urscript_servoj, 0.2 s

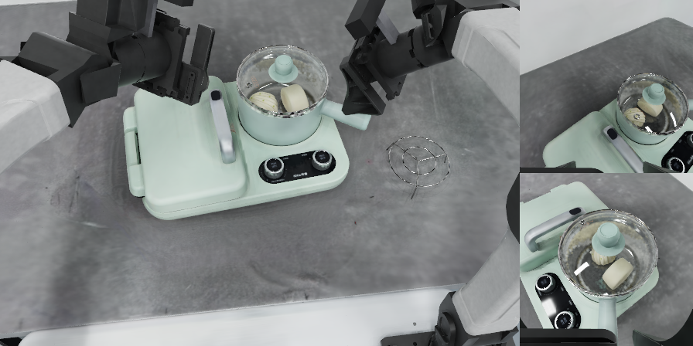R joints 2 97 84 -49 -37 -48, 380 -215 162, 35 61 -71, 86 -50 -1, 62. L joints -33 91 84 -27 0 0, 379 55 240, 69 -45 -57, -55 -84 0, 74. Camera -116 7 760, 52 -7 -85, -12 -99 1
servoj([0.0324, 1.6878, 1.4578, -0.8635, -0.6422, -0.8454]) # right
rq_move(41) # right
servoj([-0.5782, 1.5936, 1.4585, -0.4673, 0.0038, 0.0017]) # left
rq_move(1) # left

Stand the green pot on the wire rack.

servoj([0.0528, 1.7193, 1.3275, -0.6532, -0.6700, -0.8048]) # right
rq_move(72) # right
rq_move(0) # left
